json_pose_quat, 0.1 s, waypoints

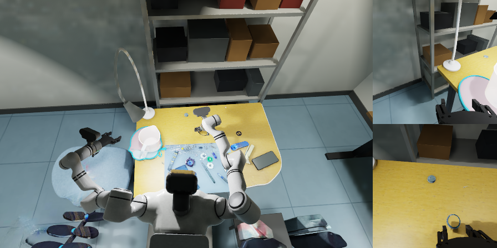R 534 -106 45, 40 11 -91, 26 -97 0, 45. L 424 410 117, 74 -33 -58, -39 -92 2, 62. Camera -152 -3 1195, 53 -1 -85, 3 -100 3
{"right": {"position": [0.534, -0.106, 0.045], "rotation": [0.030, -0.969, -0.128, -0.210], "gripper": 0.045}, "left": {"position": [0.424, 0.410, 0.117], "rotation": [0.101, 0.872, -0.173, 0.446], "gripper": 0.062}}

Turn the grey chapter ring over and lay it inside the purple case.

{"right": {"position": [0.551, -0.104, 0.037], "rotation": [0.029, -0.969, -0.126, -0.210]}}
